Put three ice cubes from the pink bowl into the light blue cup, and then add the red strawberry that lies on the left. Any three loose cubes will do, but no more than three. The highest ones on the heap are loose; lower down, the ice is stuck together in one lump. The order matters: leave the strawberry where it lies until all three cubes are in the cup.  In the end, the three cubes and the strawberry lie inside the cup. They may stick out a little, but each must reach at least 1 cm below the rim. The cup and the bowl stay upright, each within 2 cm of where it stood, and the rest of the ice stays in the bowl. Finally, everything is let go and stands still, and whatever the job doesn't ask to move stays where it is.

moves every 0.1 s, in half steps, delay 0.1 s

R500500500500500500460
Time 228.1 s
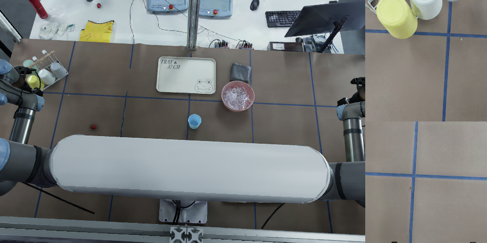C569 R726854411497600504600503501087 L300851417499600496600501502088

R500498500500500500460
R500498500500500500460
hold
R500498500500500500463
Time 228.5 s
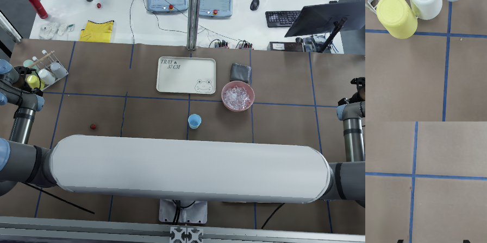C569 R726854411497600504600503501067 L300851417499600496600501502088

R500498500500500500479
R500498500500500500491
R500498502500500500490
hold
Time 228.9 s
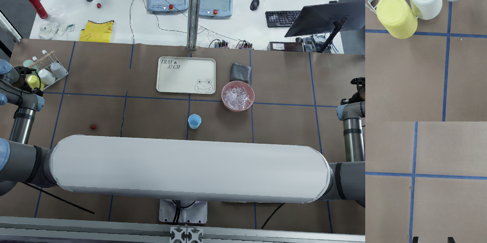C569 R726854411497600504600503500039 L300851417499600496600501502088

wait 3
R485502513500496498500
R442506547498486496500
R372516596496470492500
R281528645493452488500
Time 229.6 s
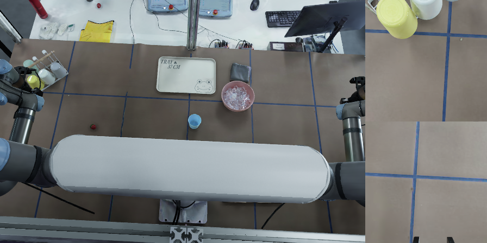C569 R723854413498600503600502503038 L300851417499600496600501502088

R304526625496458490500
R224540643496446490500
R283534602496460492500
R197548611496446492500
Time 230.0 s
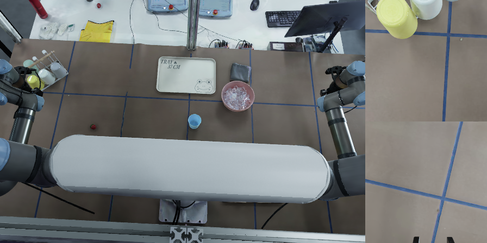C569 R703857428501600501598499519038 L300851417499600496600501502088

R259540578496458494500
R169554576496446496500
R238542550498458498500
R303532531498470500500
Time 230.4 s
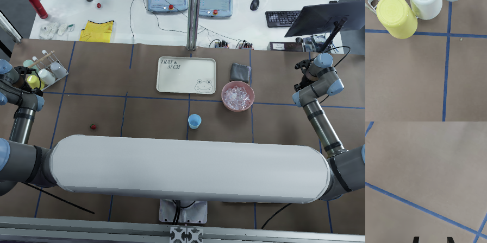C569 R671861440504600500592496538038 L300851417499600496600501502088

R233542519498460502500
R292534510498470502500
R201544494498456504500
R263534489498466502500
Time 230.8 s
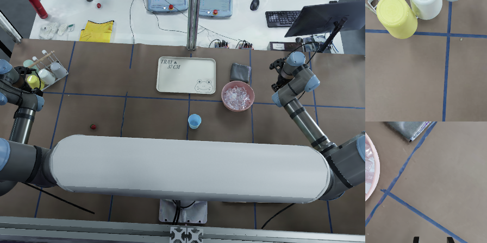C569 R638867445504600500584497554038 L300851417499600496600501502088

R214538472498460504500
R284528472500470504500
R274526461500470506500
R312520461500476506500
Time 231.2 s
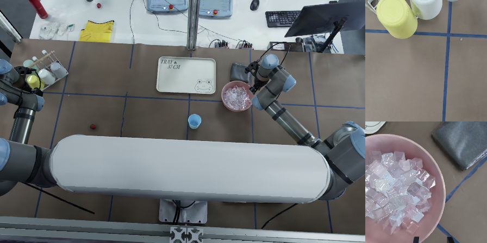C569 R607871443502600500575498566038 L300851417499600496600501502088

R360516469500482504500
R409510476500488504500
R449506486500494502500
R474504491
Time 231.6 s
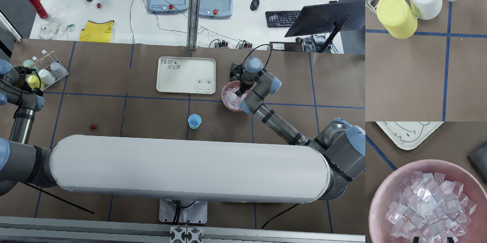C569 R589873440500600500569500572038 L300851417499600496600501502088

R488502495
R492502496
R496502496
hold
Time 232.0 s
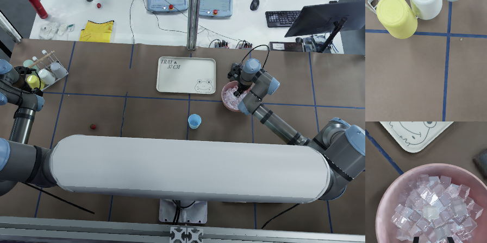C569 R586873439500600500569500573038 L300851417499600496600501502088

hold
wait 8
R498510506
R494520510
R491532514
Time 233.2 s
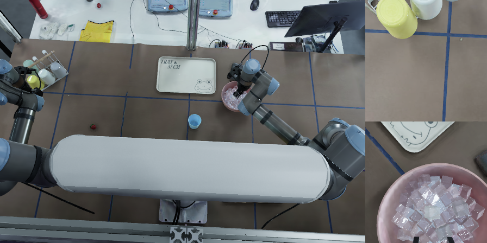C569 R586873438500600500569500573038 L300851417499600496600501502088

R487538517
R485544515
R485546515
R485542515
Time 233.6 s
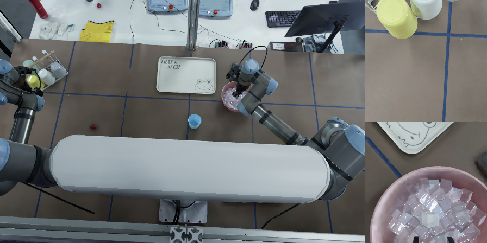C569 R585877440500600500569500573038 L300851417499600496600501502088

R483542515
R483542515
R484532511
R486532509
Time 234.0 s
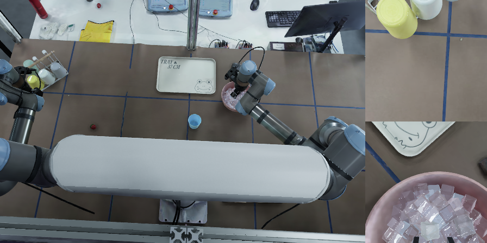C569 R584882442500600500569500573038 L300851417499600496600501502088

R490530504
R492528502
R494526500
R494520500
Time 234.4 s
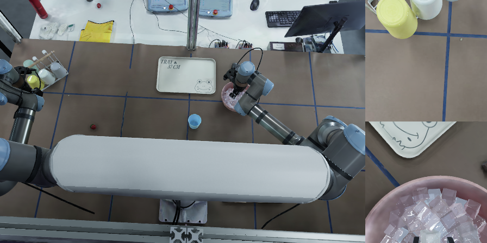C569 R583886443500600500569500573038 L300851417499600496600501502088

R496514500
R496510500498498500462
R496506500498498500462
R496502500498498500462
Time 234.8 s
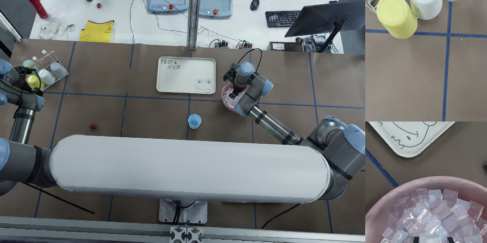C569 R583887443500600500569500573038 L300851417499600496600501502088

hold
R498500498500500500475
R498498498500500500476
R498484498500500500476
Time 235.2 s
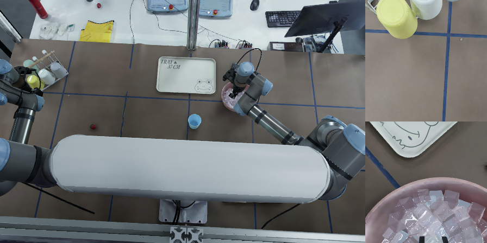C569 R582888443500600500568500573024 L300851417499600496600501502088

R498468498
R492440494
R488414493
R477406489
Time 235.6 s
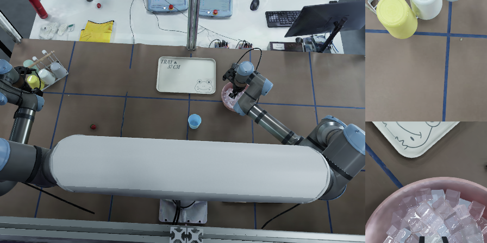C569 R582885443500600499568501573024 L300851417499600496600501502088

R469408481
R473430485
R481454489
R490472494
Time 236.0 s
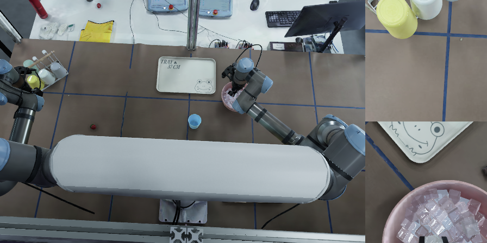C569 R579875441500600499568501573024 L300851417499600496600501502088

R494484498
R498490502
R500492502
R500494502
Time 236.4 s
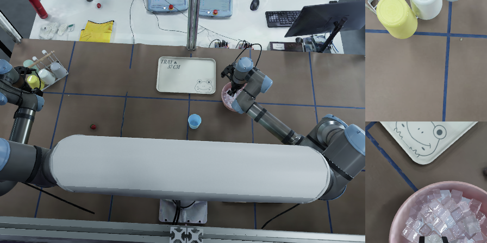C569 R578873440500600499568501573024 L300851417499600496600501502088

R500496502
hold
hold
hold
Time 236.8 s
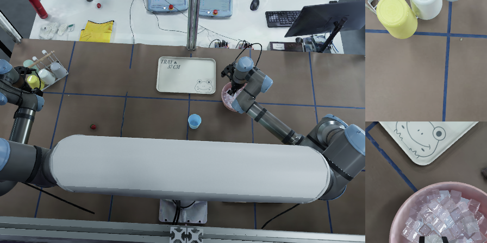C569 R578872440500600500568500573024 L300851417499600496600501502088

hold
R494504498500502500490
R477506489500508500490
R451512476500514498490
R418518460500522498490
R387522441500530498490
R360524427500538498490
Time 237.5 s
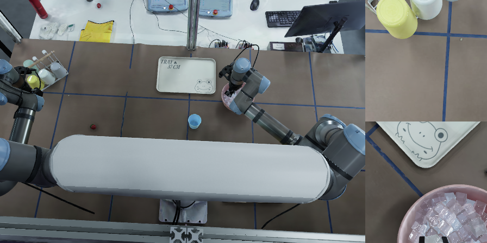C569 R573873438500600500572500569024 L300851417499600496600501502088

R340526410500544498490
R325524396500548498490
R318522385500552500490
R318518379500552500490
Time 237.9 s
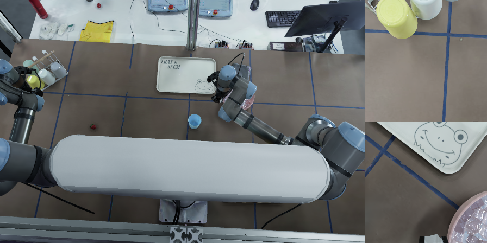C569 R558875430501600500582499558024 L300851417499600496600501502088

R326514376500552500490
R340510379500548502490
R359506389500542502490
R383504403500536502490
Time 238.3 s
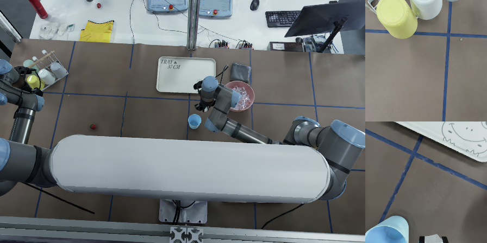C569 R534877415501600500593499536024 L300851417499600496600501502088

R414502426500526502490
R444502451500516500490
R469500469500510500490
R483502483
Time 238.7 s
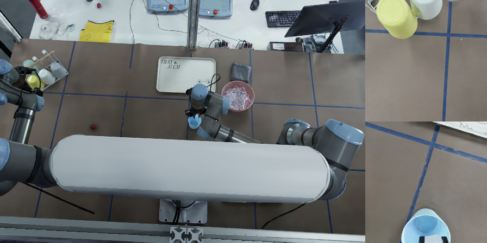C569 R523878405500600500597500525024 L300851417499600496600501502088

R492500490
R496502494
R496502494
R498502496
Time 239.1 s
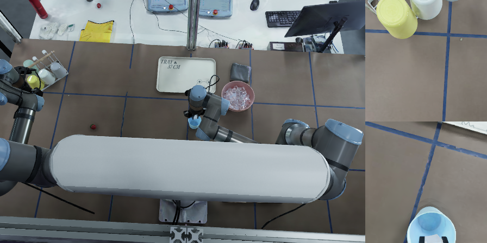C569 R521878404500600500597500523024 L300851417499600496600501502088

hold
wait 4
R502512500
R504524500
R504534500
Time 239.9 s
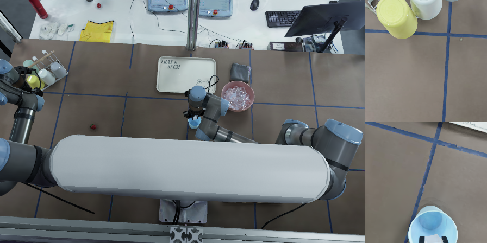C569 R521878404500600500597500523024 L300851417499600496600501502088

R506536500
R506540500
R506544500
R504548500
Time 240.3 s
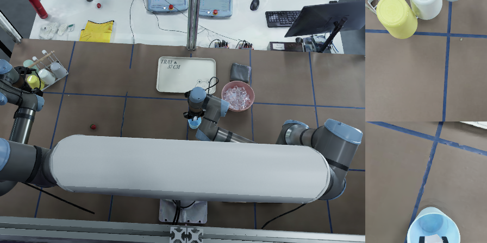C569 R521882404500600500597500523024 L300851417499600496600501502088

R504552500
R504542500
R504544500
R504544500
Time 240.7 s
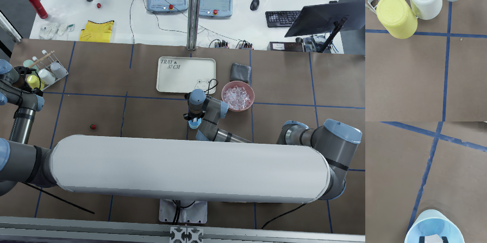C569 R521887404500600500597500523024 L300851417499600496600501502088

R504548500
R504550500
R504542500
R504530500500500500514
